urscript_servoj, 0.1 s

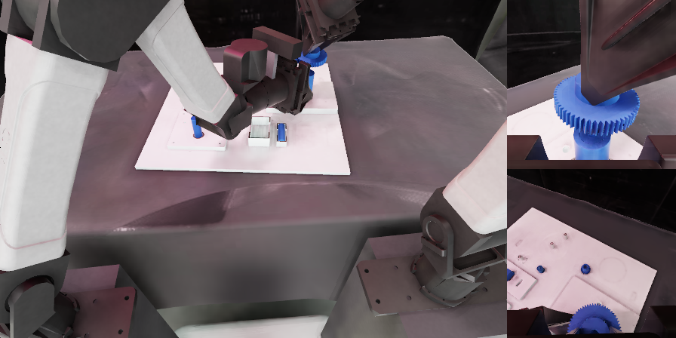R joints 10 88 66 -20 -9 -10, 401 -162 131, 68 28 -67, 40 -92 2, 30. L joints -42 129 62 59 9 1, 406 -152 28, 62 -77 -14, -78 -63 0, 29. Camera -137 -2 393, 68 -5 -73, -10 -99 -3
servoj([0.1705, 1.5419, 1.1476, -0.3577, -0.1631, -0.1776]) # right
rq_move(152) # right
servoj([-0.7337, 2.2578, 1.0875, 1.0244, 0.1562, 0.0258]) # left
rq_move(156) # left

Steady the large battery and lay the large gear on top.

servoj([0.1737, 1.5722, 1.1238, -0.3350, -0.1707, -0.1649]) # right
rq_move(255) # right
rq_move(255) # left
